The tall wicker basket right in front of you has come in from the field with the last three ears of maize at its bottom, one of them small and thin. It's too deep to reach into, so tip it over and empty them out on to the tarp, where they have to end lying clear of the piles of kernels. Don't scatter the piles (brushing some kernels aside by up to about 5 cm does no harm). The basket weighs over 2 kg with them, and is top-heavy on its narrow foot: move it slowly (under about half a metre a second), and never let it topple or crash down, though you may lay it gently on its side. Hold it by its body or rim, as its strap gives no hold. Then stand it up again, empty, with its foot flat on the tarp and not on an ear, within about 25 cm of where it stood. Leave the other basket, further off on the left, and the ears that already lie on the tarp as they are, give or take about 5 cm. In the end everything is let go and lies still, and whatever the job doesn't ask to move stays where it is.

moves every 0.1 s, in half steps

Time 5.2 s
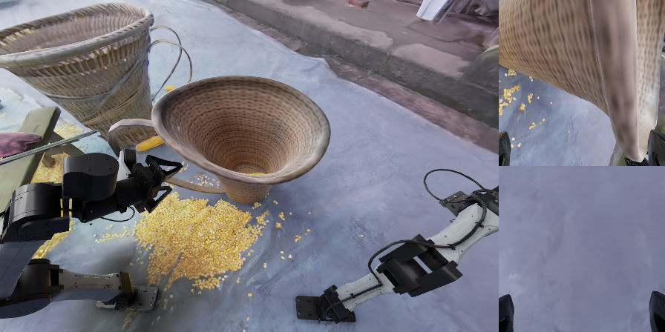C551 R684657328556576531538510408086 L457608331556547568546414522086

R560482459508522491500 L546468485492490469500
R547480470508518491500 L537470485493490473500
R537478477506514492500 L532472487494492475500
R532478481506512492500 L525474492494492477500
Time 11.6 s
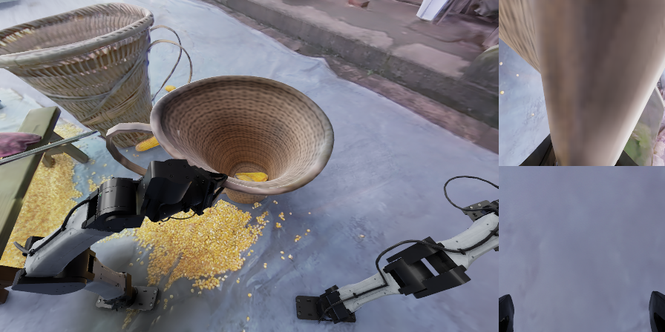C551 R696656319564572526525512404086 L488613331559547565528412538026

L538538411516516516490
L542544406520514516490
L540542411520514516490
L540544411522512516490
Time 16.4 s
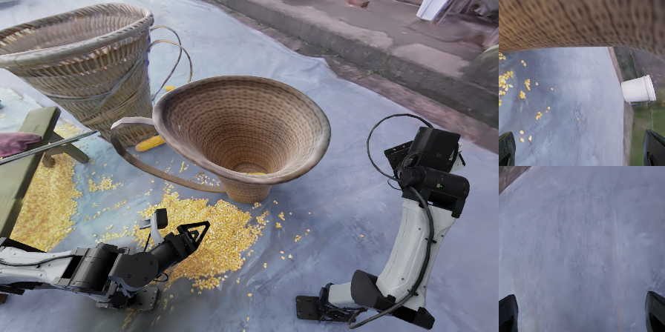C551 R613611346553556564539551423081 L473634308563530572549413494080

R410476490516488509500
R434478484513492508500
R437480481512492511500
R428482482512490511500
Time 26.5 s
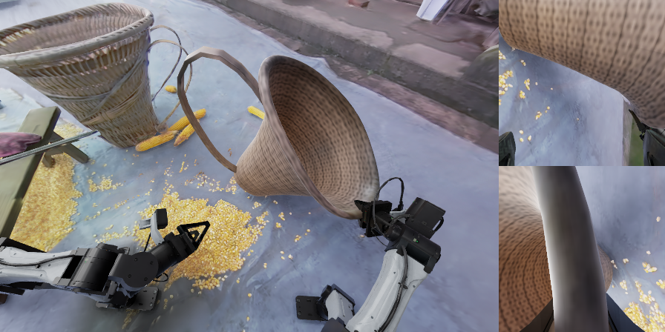C551 R591649333487557581504582443024 L473634308563530572549413494080

R470594499501498521490
R454592515499496517490
R446588516499498515490
R441586518496500514490
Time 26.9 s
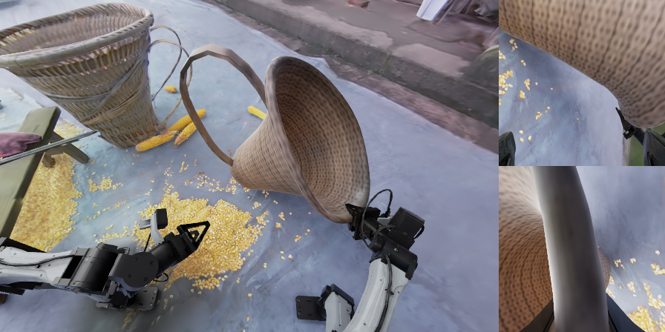C551 R587659337484549586500587450024 L473634308563530572549413494080

R441584520492502515490
R457570510488504515490
R463566508486506515490
R465562510489506512490
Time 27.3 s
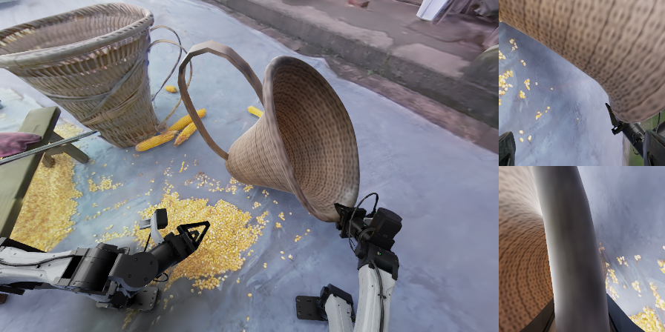C551 R581665341483547586495587451024 L473634308563530572549413494080

R463560515491504510490
R473546507493502504490
R477536506
R479530505497500499490
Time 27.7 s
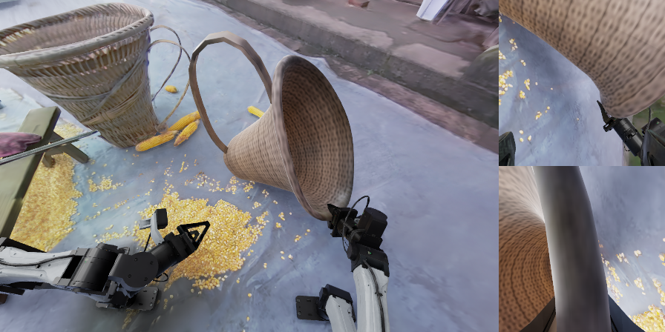C551 R578671343483548586488585450024 L473634308563530572549413494080

R479526507
R482522508500498494490
R484518508501496491490
R487514506501496489490
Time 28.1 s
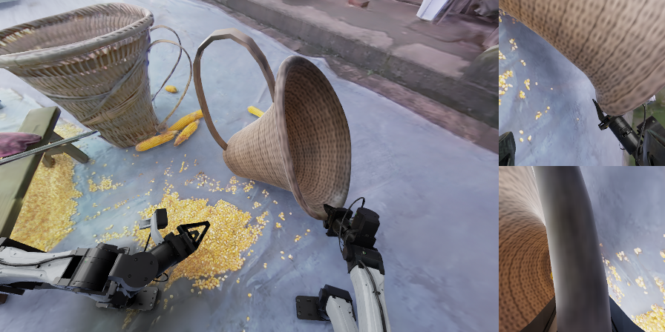C551 R575673344483548586485585449024 L473634308563530572549413494080

R488512508503496489490
R486514509503496489490
R490512508503496489490
R495508504503496489490
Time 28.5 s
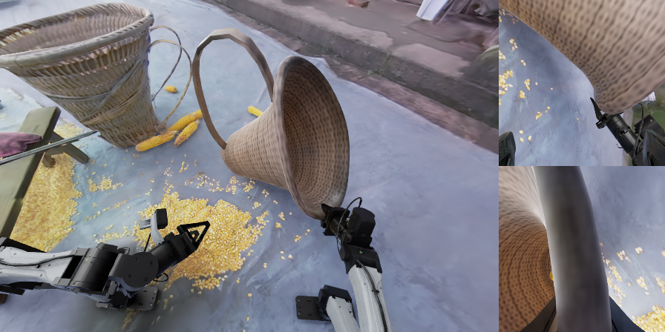C551 R574674346483548586485585450024 L473634308563530572549413494080

R496506501503496489490
R496504501503496489490
R496504501502496487490
R496502501502494487490
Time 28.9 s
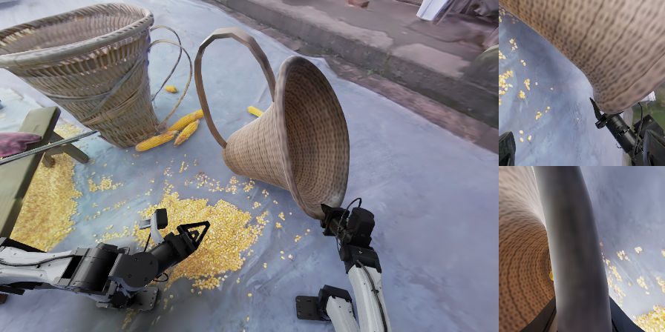C551 R574675346483548586484585450024 L473634308563530572549413494080

R498502501502494487490
R498502501504494486490
R494504506504496486490
R491508510504496486490
R478520522506498487490
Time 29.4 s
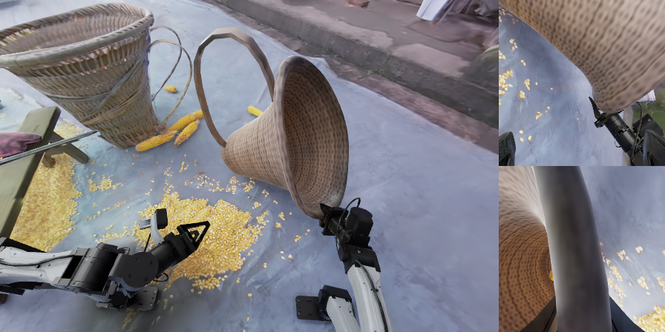C551 R573676347483547586484585450024 L473634308563530572549413494080

R468530530507500489490
R458540539508502491490
R453544543506506494490
R467538532504506494490
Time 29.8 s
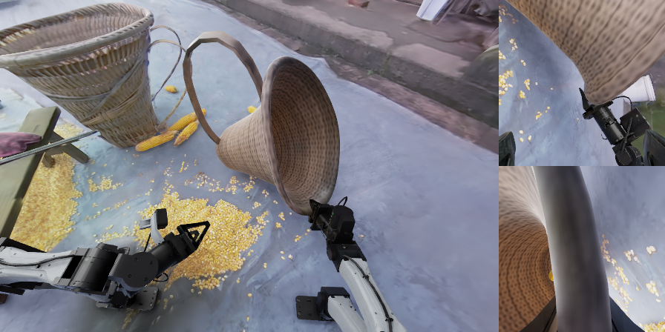C551 R565681354482542589485588456024 L473634308563530572549413494080

R467540532503508495490
R463550535501510496490
R469540534503510495490
R468542536502510493490
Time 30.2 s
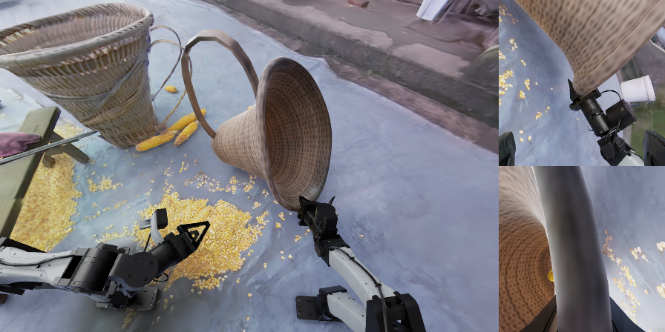C551 R557687361483539591480589458024 L473634308563530572549413494080

R466550537502510493490
R470546535501510489490
R470548535500510487490 L505500503501498504500
R467546541504510486490 L511502507502496506500
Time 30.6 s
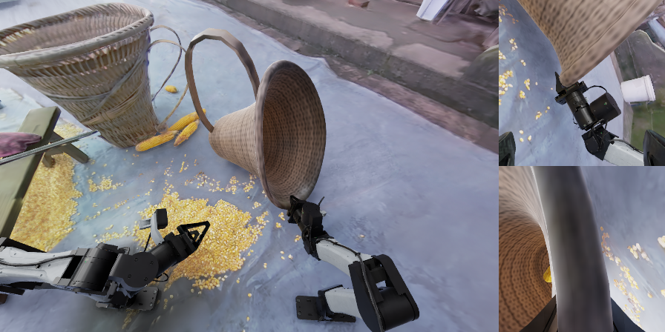C551 R549695367483537591475588460024 L473635308563531572549413494080

R470536544506510485490 L513500508502496506500
R468530551508512485490 L523498518504492511500
R466516562512514485490 L533494529507488515500
R472506562513512483490 L531494530507488515500
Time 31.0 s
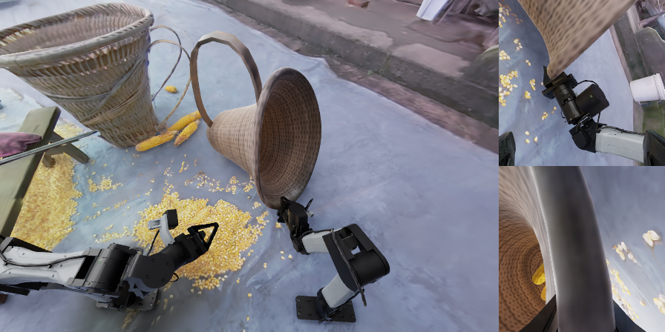C551 R541704372483537592471587460024 L478637309559534573555417494080

R477502558513512481490 L536504545510484522500
R481506555510512480490 L544504555511482526500
R482506553510512480490 L547506558513480525500
R484512546508510480490 L546516561512482530500
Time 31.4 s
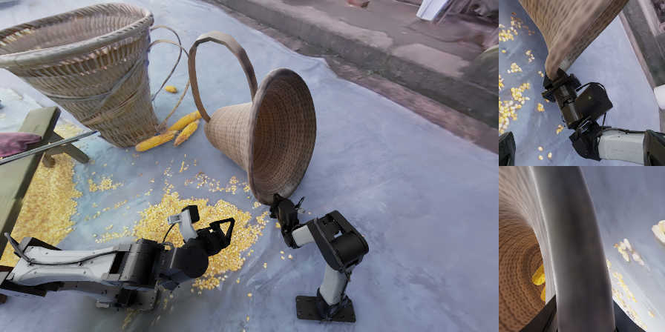C551 R535708378485534593469587463024 L487641315550539577567426495080

R487520538504506480490 L543518566512480530500
R486528534501504478490 L544518569512480530500
R489526529501502477490 L543526570512482530500
R489524525500502475490 L539532571512482530500
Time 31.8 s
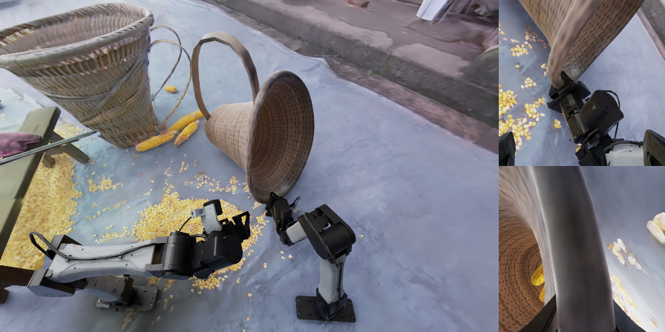C551 R532712382485533593465586463025 L496647323537543582578438497080

R491518522500500475490 L535534573510482530500
R496512520501500472490 L522522558510484522500
R499508517502500470490 L520524559509486520500
R499504515503500472490 L518526561510486522500
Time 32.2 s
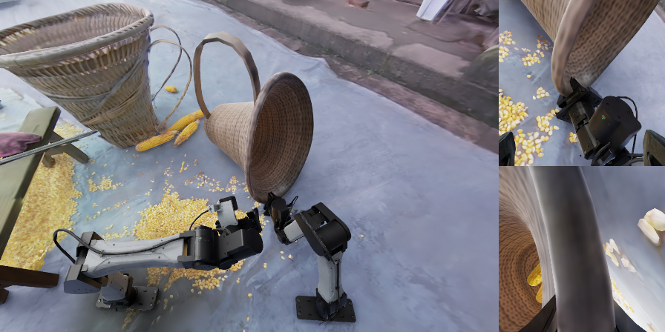C551 R530714383484534593465586463025 L502654331528545585586448500080

R501502515503500472490 L520532567508484525500
R501500516503500472490 L513532559508486523500
R503502514501500472490 L508526550506488519500
R503502514501500472490 L505514545507488515500
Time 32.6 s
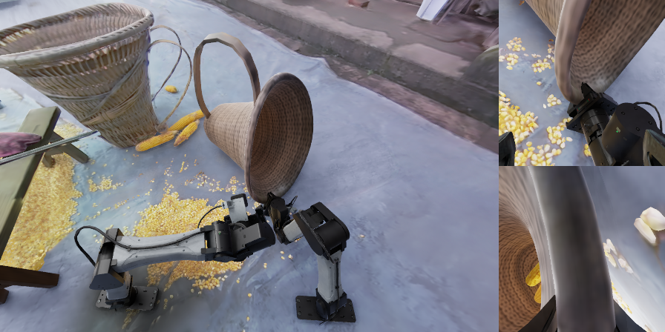C551 R530714384484534593465586462025 L506661337519547586591459503080

R504504511501500472490 L502510544508488512500
R504504511501498472490 L501512542508490510500
R503506509499498473490 L498510539506490511500
R503508509499498473490 L499506536505490509500
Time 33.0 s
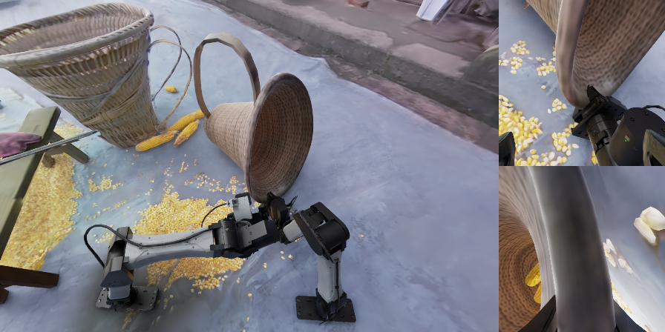C551 R530714384484534593465586462025 L507664340515548587593463504080

R503506509499498473490 L499504534506490506500
R503506509499498473490 L496506533507492508500
R503506509501498472490 L496506533507492508500
R503506509501498472490 L498504530506492506500
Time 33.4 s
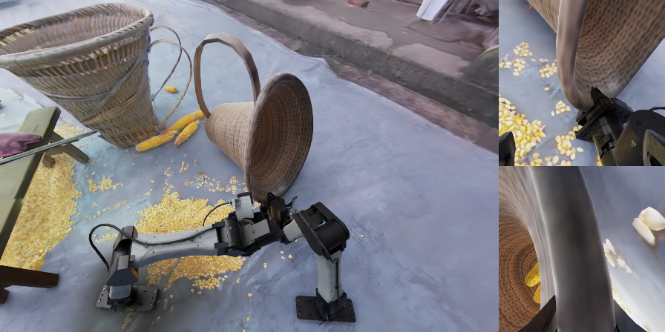C551 R529714384484535593465586462025 L507666342513548587594466505080

R503506509501498472490 L497500528506492504500
R503506509501498472490 L496494527505492503500
R503506509501498472490 L496492525504492501500
R503506509501498472490 L493492523505492503500
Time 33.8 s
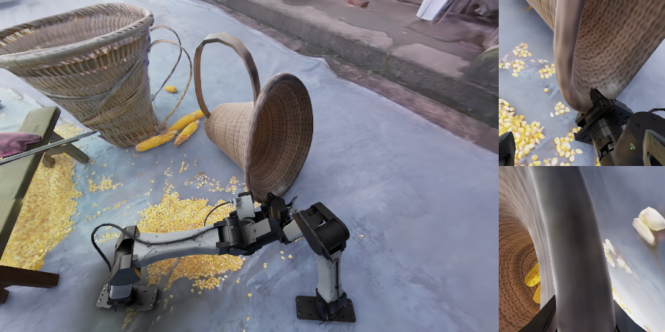C551 R529714384484535593465586462025 L508666343512547587594466505080

R503506509501498472490 L492496522505492503500
R503506509501498472490 L493498517505494503500
R503506509501498472490 L495498510
R503506509501498472490 L497496505
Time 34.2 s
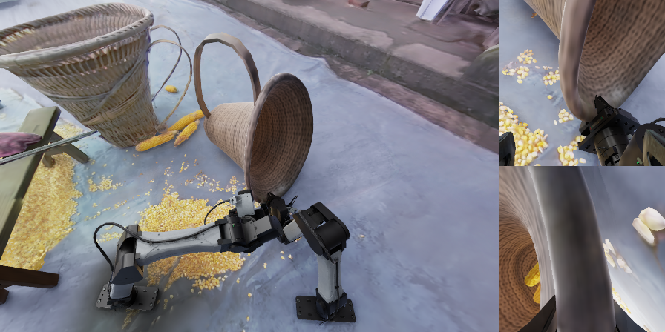C551 R529714384484535593465586462025 L507666345509546588594467507080

R503506509501498472490
R503506509501498472490
R503506509501498472490
R503506509501498472490
R503506509501498472490 L502508518498496501495
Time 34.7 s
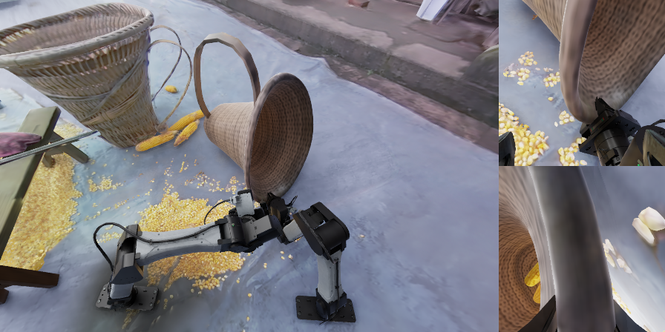C551 R529714384484535593465586462025 L507665345509545589594468507079

R503506509501498472490 L500516538499492503495
R503506509501498472490 L496526558497486505500
R503506509501498472490 L493532561496486508500
R503506509501498472490 L496522544496490506500
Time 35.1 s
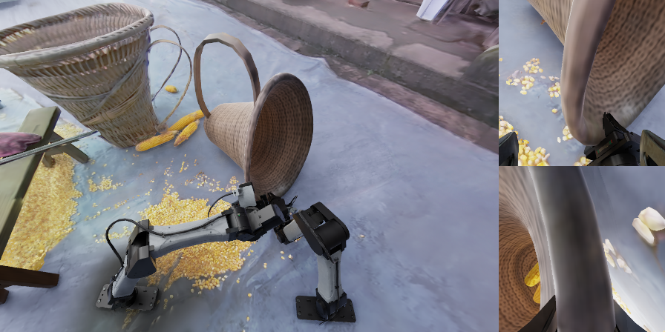C551 R529714384484535593465586462025 L507669355501546589594470515076

R503506509501498472490 L497518535497492503500
R503506509501498472490 L499512530496492501500
R503506509501498472490 L499514530497492503500
R503506509501498472490 L499516523498494501500
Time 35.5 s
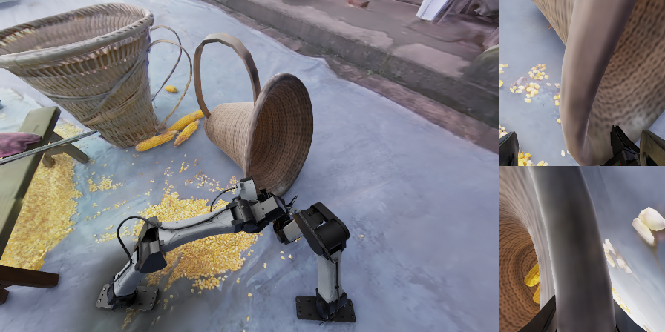C551 R529715384484535593465586462025 L506671361496547588594473519076

R503506509501498472490 L499516517497494499500
R503506509501498472490 L498510513
R503506509501498472490 L499508515497496499500
R503506509501498472490 L499510515498496501500
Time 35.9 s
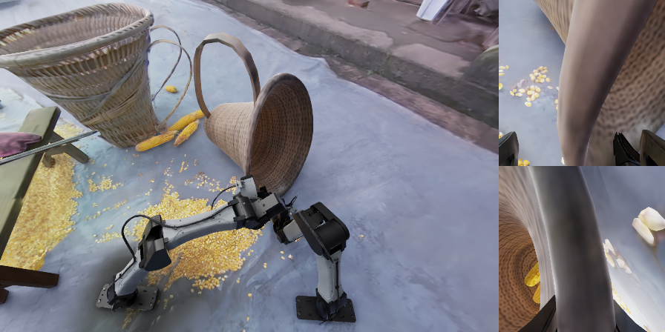C551 R529715384484535592465586462025 L506672364493547588594473521076

R503506509501498472490 L499512511
R503506509501498472490 L499514509498496501489
R503506509501498472490 L499512509498496501489
R503506509501498472490 L500508506498496501460
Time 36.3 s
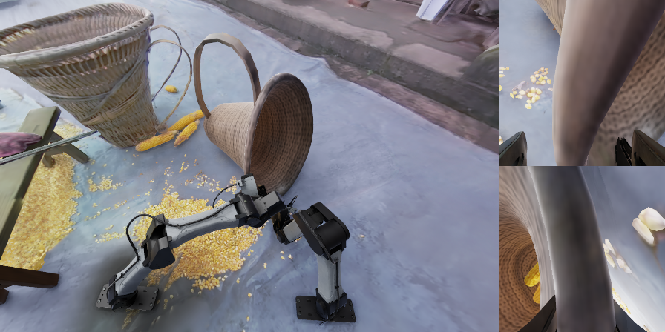C551 R529715384484535592465586462025 L506673366492548588594475523056

R503506509501498472490 L499506503497498499460
R503506509501498472490 L500504500499498498460
R503506509501498472490 L499504498499498498472
R503506509501498472490 L504502499501500496478
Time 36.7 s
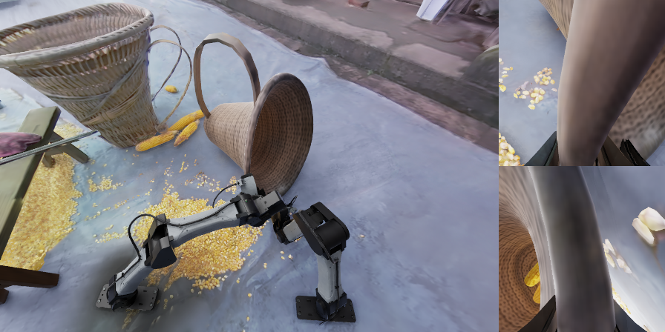C551 R529715384484535592465586462025 L505674366490548587594475524023

R503506509501498472490 L504502499499500496478
R503506509501498472490 L502502499499500498478
R503506509501498472490
R503506509501498472490
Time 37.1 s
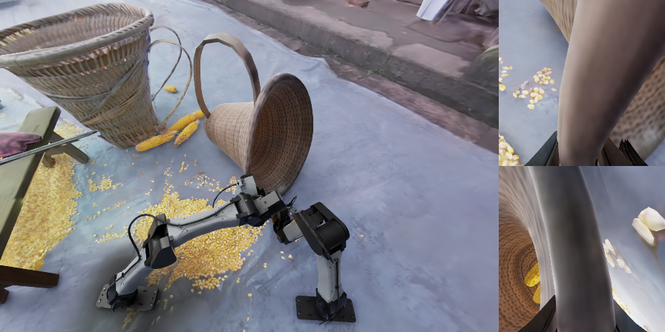C551 R529715384484535592465586462025 L505674366490548587593474525022

R503506509501498472490 L504502499
R503506509501498472490 L504502499
R503506509501498472490 L504502499
R503506509501498472490
R503506509501498472490 L504502499
R503506509501498472490
R503504508500500481531
R502502506500500487531
R499500503501500496524 L504502499
R492486503503500516500 L502504499
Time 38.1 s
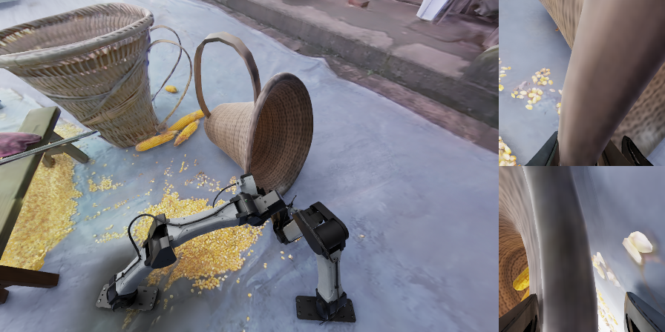C551 R531716384487537592473588461054 L506673367490548587593473525022

R494480489501500516500 L501506497
R499478473500500513500 L501506497
R506466449501498508500 L501506497
R507442439503496508500 L501506497
